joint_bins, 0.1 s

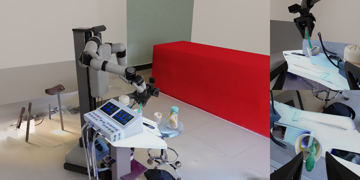R joints -57 63 -52 -79 18 17 -85, 455 -337 353, -13 42 -90, 93 -25 -25, 34. L joints 2 24 -24 -99 30 -14 -68, 413 -64 329, -1 -97 24, -100 1 0, 89. Camera 901 -1722 979, -31 89 -34, 94 33 0

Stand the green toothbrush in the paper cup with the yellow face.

128 127 129 129 127 128 128 108 128 128 128 128 128 128 128 255
